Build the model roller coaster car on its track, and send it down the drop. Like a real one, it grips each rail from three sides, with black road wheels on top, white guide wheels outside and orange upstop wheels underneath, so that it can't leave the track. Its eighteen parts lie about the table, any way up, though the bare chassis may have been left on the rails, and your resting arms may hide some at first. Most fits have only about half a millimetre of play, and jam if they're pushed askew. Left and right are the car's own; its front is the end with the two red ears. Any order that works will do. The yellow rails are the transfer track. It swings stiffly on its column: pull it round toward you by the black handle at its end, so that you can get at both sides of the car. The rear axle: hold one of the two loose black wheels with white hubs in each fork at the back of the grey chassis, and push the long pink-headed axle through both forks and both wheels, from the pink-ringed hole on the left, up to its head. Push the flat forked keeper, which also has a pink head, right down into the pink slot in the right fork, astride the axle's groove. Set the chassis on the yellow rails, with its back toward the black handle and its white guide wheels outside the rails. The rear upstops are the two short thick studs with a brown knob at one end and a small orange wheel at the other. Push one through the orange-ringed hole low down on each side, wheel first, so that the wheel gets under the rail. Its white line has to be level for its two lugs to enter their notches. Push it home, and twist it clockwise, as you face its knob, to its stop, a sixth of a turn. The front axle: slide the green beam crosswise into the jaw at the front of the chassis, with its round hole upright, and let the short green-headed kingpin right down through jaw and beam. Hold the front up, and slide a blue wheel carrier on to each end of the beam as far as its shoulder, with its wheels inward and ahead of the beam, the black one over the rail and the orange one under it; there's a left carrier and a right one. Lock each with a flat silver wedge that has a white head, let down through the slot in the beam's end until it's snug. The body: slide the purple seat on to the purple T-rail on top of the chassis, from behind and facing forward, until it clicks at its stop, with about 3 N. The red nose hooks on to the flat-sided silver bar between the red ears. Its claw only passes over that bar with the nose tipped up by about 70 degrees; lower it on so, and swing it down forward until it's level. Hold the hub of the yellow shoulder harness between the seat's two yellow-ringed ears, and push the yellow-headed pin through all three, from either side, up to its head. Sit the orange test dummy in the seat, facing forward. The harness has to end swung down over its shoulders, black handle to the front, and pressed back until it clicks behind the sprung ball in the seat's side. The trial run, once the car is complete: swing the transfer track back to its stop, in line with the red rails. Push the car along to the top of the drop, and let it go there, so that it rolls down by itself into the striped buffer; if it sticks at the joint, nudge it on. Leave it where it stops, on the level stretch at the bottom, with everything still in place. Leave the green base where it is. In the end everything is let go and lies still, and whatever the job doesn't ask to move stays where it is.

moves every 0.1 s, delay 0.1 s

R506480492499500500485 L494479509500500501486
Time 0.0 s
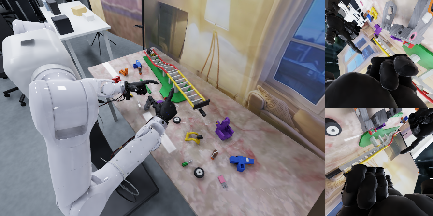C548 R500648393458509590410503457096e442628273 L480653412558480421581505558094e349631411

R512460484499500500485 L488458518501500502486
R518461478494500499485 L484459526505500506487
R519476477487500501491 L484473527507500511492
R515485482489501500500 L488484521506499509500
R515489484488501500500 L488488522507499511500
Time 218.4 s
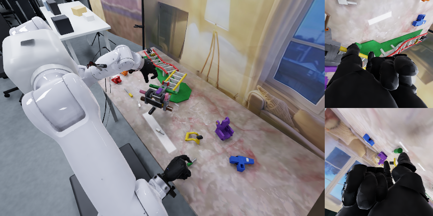C548 R528681319544578545431561461029e486594259 L481645435514596478555511583032e387634423

R496501499510515508500
R496501500510515508500
R496500502511515507500
R496500502511514507500e481512495
R496501501510514507500e478512494
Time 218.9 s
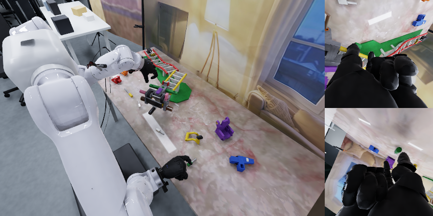C548 R527681319547575546417556493029e479599257 L481645435514596478555511583032e387634423

R497501498510516507500
R497501499510516507500
R497499501510515507500
R497499501510514507500
R498499501510514507500e471514497
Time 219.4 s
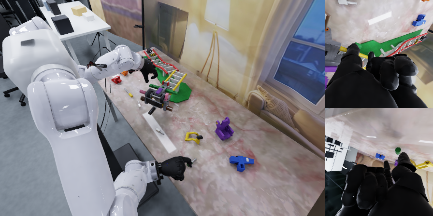C548 R526682319550573546413543526029e470605256 L481645435514596478555511583032e387634423

R498499501510515507500e466517498
R498500496510517507500
R498500498510516506500
R499499500510515506500
R499499500510515507500e478514507
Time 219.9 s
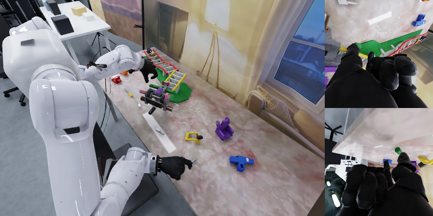C548 R526682319554572544421525555029e459612257 L481645435514596478555511583032e387634423

R499499500510516507500e492510507
R499499501510516506500e500509508
R501496505506507502500e499505505
R500498503
hold
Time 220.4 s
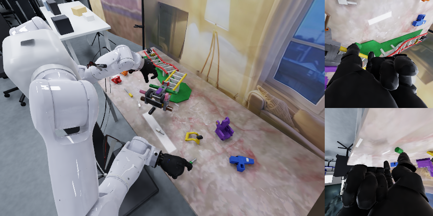C548 R526681319556571543433509574029e455616260 L481645435514596478555511583032e387634423

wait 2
R500500500504506503500
R499500500508513506500
R500498500505509504500
R500499500500504501500
hold
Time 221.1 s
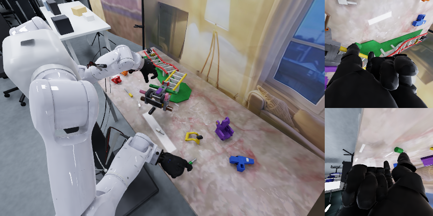C548 R526681318558569543441499581029e453619262 L481645435514596478555511583032e387634423

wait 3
R506507505500500500500
R511513510
R512514511
R507508507
R506506505500500501500
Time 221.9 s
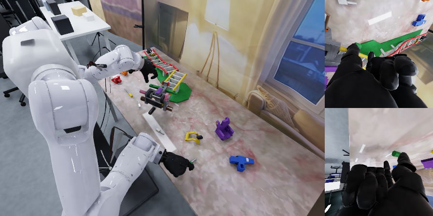C548 R529686321558570543441499581029e455621265 L481645435514596478555511583032e387634423

R507507506
R507507506
R505506505e497506507
R503504504e496505506
R503505502500500500494
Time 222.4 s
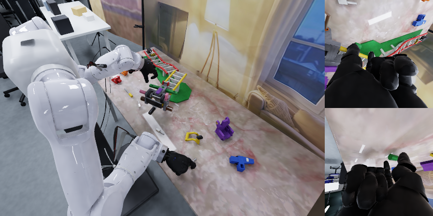C548 R532689324557570543441498581029e456624269 L481645435514596478555511583032e387634423

R505505502499500500494
R505505504
R503504503
R502502502500499500481e495503503
R501500501500499499481e494502501
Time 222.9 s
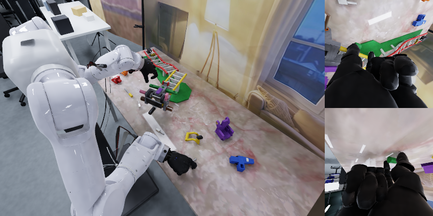C548 R533691325557571542441499581020e456625270 L481645435514596478555511583032e387634423

R499501499500501500495
R499502499500501500495
R500501500500499500495
hold
hold
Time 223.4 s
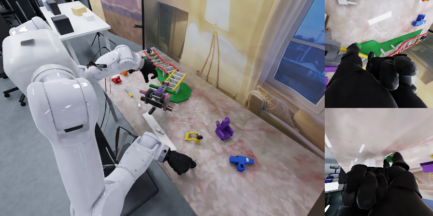C548 R533690325557570543441499580014e456625270 L481645435514596478555511583032e387634423

hold
hold
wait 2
R496491507501497499490 L497489502492500499500
R492481515501494498490 L495478505484500498500
R490484527502489496490 L498472512485498497507
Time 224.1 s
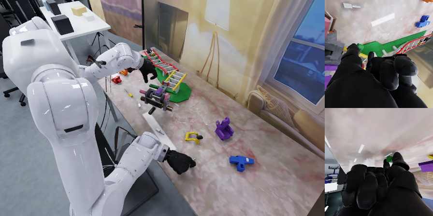C548 R532689326556570545439499579014e456625270 L479644434513594469556519580032e388633424

R492493535502486494490 L499476512486498498507
R493498530502488496490e500503504 L500482508489499498500
R495493525502487495490e501498498 L503483510488498498500
R495488523503485494490 L505483509484499499500
R496482522504482493490 L506483518486498500500e502478536
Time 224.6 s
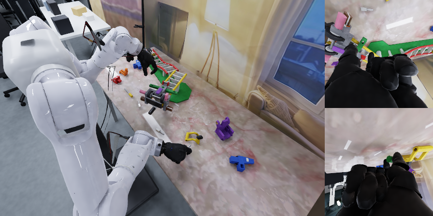C548 R529685341550563559422502563014e460622268 L480634436516581444557539572037e392629431

R499478519504482493490 L510485515484497499500
R500477517503482493490 L511487514483497498500
R499476517503482493490e514480487 L511487511482497498500e506488514
R499475516503482493490e512480488 L511489510482497498500e502487517
R499476513503483493490 L510492514483496498500
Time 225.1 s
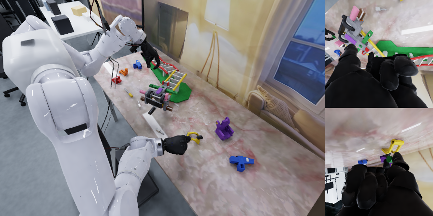C548 R528674350534553577407510535014e470613262 L485627440519559421557559558037e394622441

R500476514503482493490 L509494512483495498500
R500477515503482493490 L510494510483495497500e499494508
R500476515503482493490 L510496508482494497500e494494509
R500476516504482493490 L507500511484493498500
R500475516504483493490 L507500509483493497500
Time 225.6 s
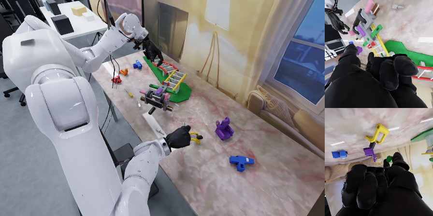C548 R527663358513545588402520504014e477602258 L490624444528530409556572541037e395620444

R501476514503483493490 L508500507483492497500e495501501
R501476514503482492490 L509502505483492497500e493500502
R502476514503483492490 L507505506484493498500
R502477515503483492490 L511507501483493498500
R501477516503483492490 L515507497482493497500
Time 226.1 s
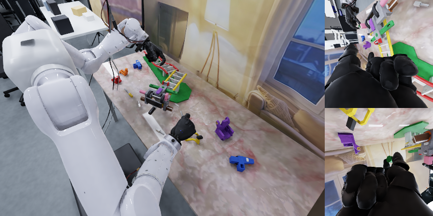C548 R526651366489540591409532475014e483596258 L494623447540500408557579525037e394621442

R502478517501484491490 L520512488482494497500e505510484
R501478519499485489490 L523517484482493497500e507511481
R502485512500492493490 L514514487490496500500
R502488510499495493490 L514513485492497500500
R498490514497493491490 L521513483490496498500
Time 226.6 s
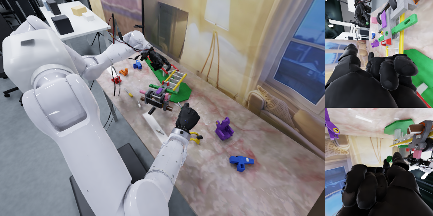C548 R526643373473543586422543454014e487594260 L504628441549475416559580510037e397626434

R498487517497492491490 L523518477487496498500
R498487520495493488490 L513512487493497499500
R497488522493493485490 L503505495
R496487524493493484490
R495488525493494484490
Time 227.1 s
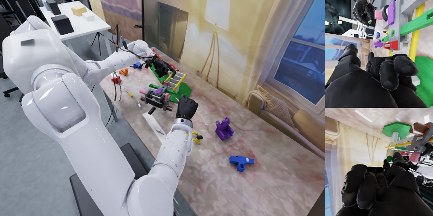C548 R524640382473559576440552439014e489594263 L510633435552465422560580503037e401628427

R495488525493495484490
R494488525493494484490
R494488525493494484490
R494488525492494484490
R493488525492494485490
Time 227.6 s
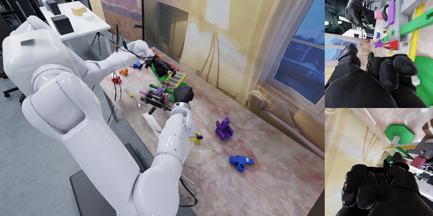C548 R523637394486576563462555425014e492596267 L510633435552465422560580504037e401629427

R493488525493494485490e506509514
R492488525493493484490e506510516
R493487525493494484490
R494486525493494484490
R492488525492493484490
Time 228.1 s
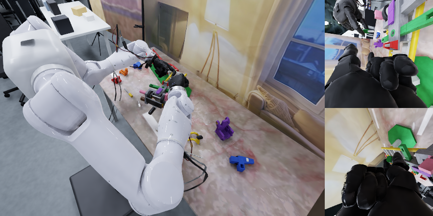C548 R520634405504587548485549414014e496600275 L510633435552465422560580504037e401629427

R491490524492494484490
R490491523493494484490
R487493519492493485490
R486495517492493485490
R483497515492493484490
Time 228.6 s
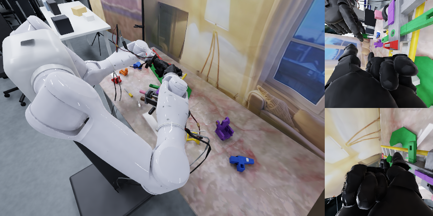C548 R516632415526590535507534406014e501602286 L510633435552465422560580504037e401629427

R481499513492494484490
R478500510492494484490
R477502508492493485490
R477503507492493486490
R481502506493495488490
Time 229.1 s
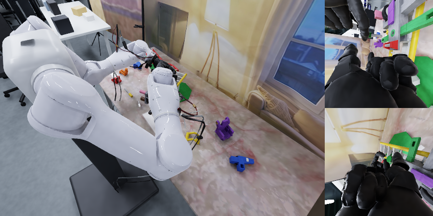C548 R508634420548584524523514404014e504602295 L510633435552465422560580504037e401629427

R484501506495496491490
R490500504498497495490
R492500503498497495490
R492500502497497494490
R490500503497497495490
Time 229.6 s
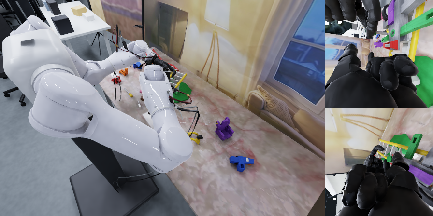C548 R503635421558579520529503404014e505602300 L510633435552465422560580504037e401629427

R491500503498497495490
R491500503498497494490
R491500502498498495490
R494499502499499497490
R497498501
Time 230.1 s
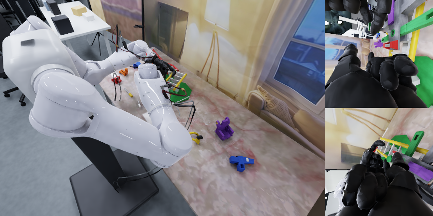C548 R500636422564574518532496405014e505603303 L510633435552465422560580504037e401628427

R498498500
R498498500
R499499500
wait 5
L501502498503507499500
L501504496507514499500
L502505497509515500500
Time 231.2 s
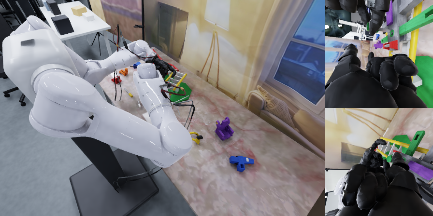C548 R499636422565574518532495405013e505603304 L510634433543468416562579501038e404626430

L502505497509515499500
L502506496509516499500
L502506496509515500500
L502504496509515499500
L502504495508516499500
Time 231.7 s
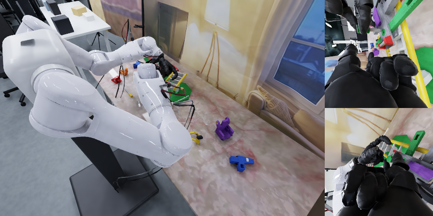C548 R499636422565574518532495405013e505603304 L511637431520480404563577497038e412617436

L503504496508515500500
L503504496508514500500
L502501497505509500500
L501502497505510500500
L500505496508513499500e521470502
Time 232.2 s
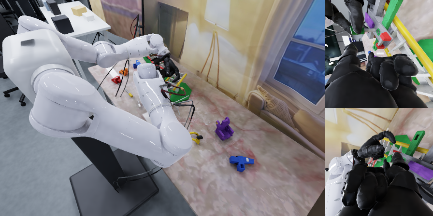C548 R499636422565574518532495405013e505603304 L511639429496493400564577492038e423606438

L502501497505509500500e515477503
L501501501503503501500
L500501502
hold
hold
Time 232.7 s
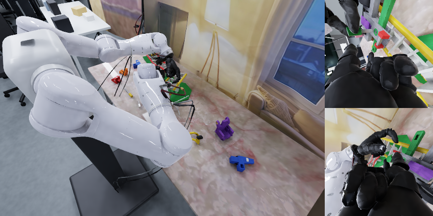C548 R499636422565574518532495405013e505603304 L512640428486498401563577490038e428599439

R500502501496499500490
R500504501492499500490
R500502502494499500490
R501499502
R501501501
R500503500
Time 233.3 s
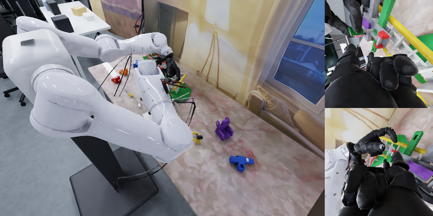C548 R499637423565575514534488407013e506602307 L512640428486499401563577490038e428599439

R500504500
R500505500
R500506499e502495500
R500506499e503495500
R501504499
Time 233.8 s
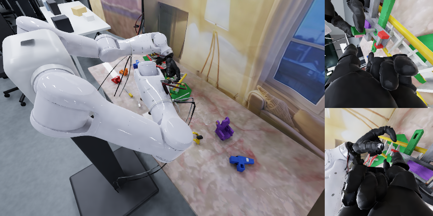C548 R499638423565575515534489407013e506602307 L512640428486499401563577490038e428599439

R501504499
R501504499
R501504499
R501504498
R500504498
R500504498
R500503499
R500503499
R500503498
R500503498
R500503498
R500503498
R499500498500500500490
R498497498
R497494498501499500490
R496492499
R500493501502500499490
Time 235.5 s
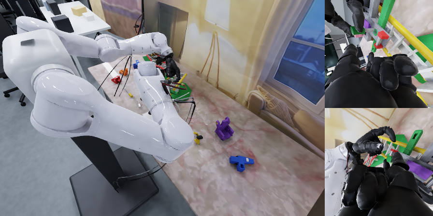C548 R498638422565575514534488407013e506601306 L512640428486499401563577490038e428599439

R504494503502501499490
R503495503
R502495503
R500494503
R500494503
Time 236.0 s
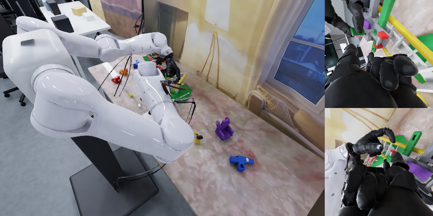C548 R499638422565574514533488406013e506601306 L512640428486499401563577490038e428599439

R500494503
R500494503
R499495502
R499496502
R500498501
hold
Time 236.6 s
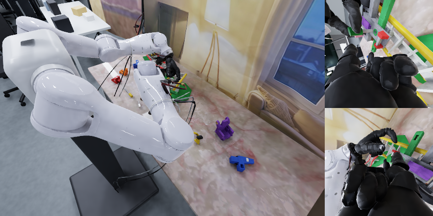C548 R499636423565574515533490406013e506601306 L512640428486499401563577490038e428599439

hold
hold
R501501500
R502503500500499500490
R501503500
R501503499
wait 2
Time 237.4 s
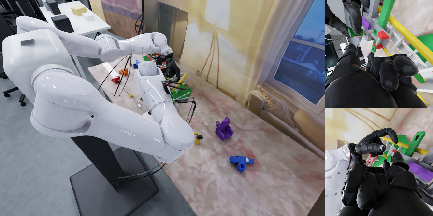C548 R499637423565574516534490407013e507600306 L512640428486499401563577490038e428599439

R500503500
R500505500
R500505499
R499505499
R499506499
R500506499
R500505499
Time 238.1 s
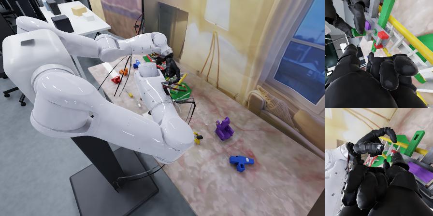C548 R500638423565574516534490407013e506601306 L512640428486499401563577490038e428599439

R499504499
R499502500
R499502499
R499502499
R498502500
R498502500
R499502499
R499502499
R499502500
R499501500
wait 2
R499506499
R498511499
R499509499
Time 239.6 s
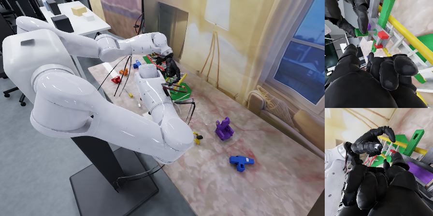C548 R499641423565574516534490407013e506601306 L512640428486499401563577490038e428599439

R501505500
R501506500500500501490
R501507500
R501507499
R501510498
